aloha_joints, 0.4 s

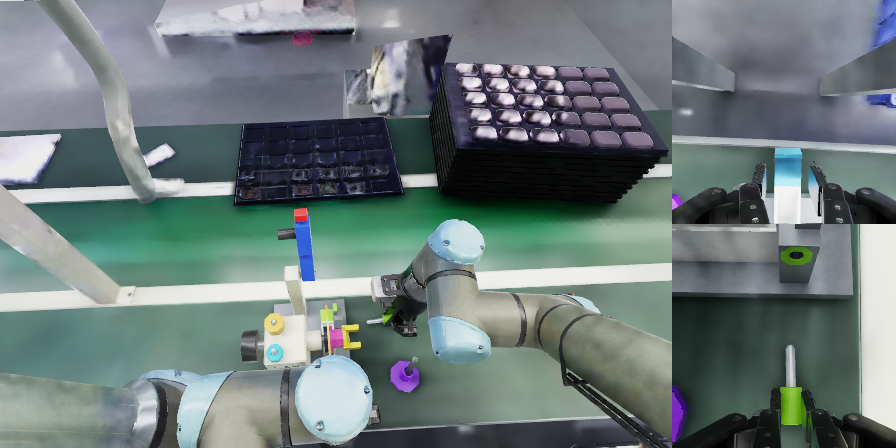R joints 84 -89 143 -142 -78 82, 340 -106 19, -1 21 -98, 100 5 0, 18. L joints 1 -117 149 -123 -90 -90, 141 24 80, 0 0 -100, -4 100 0, 38. Camera 86 26 770, 56 -3 -83, -5 -100 0
[0.024, -2.046, 2.602, -2.143, -1.570, -1.574, 0.43, 1.470, -1.558, 2.500, -2.476, -1.368, 1.424, 0.20]

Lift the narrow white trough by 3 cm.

[0.024, -2.011, 2.632, -2.210, -1.570, -1.574, 0.37, 1.474, -1.605, 2.450, -2.343, -1.353, 1.429, 0.00]
